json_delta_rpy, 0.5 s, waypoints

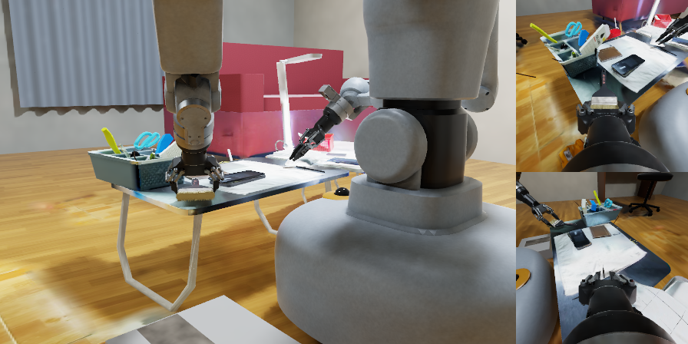R 487 -132 36, 29 65 -70, 92 -40 0, 27. L 359 322 20, 54 -34 -77, -54 -84 0, 80. Camera -443 828 259, 74 -64 -20, -66 -76 0

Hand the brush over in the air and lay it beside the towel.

{"right": {"position": {"x": 0.3, "y": -0.3, "z": -0.1}, "rotation": {"roll": -0.1, "pitch": 0.0, "yaw": 0.0}, "grip": 0.25}, "left": {"position": {"x": 0.0, "y": 2.1, "z": -12.2}, "rotation": {"roll": -0.1, "pitch": 0.2, "yaw": 0.1}, "grip": 1.00}}
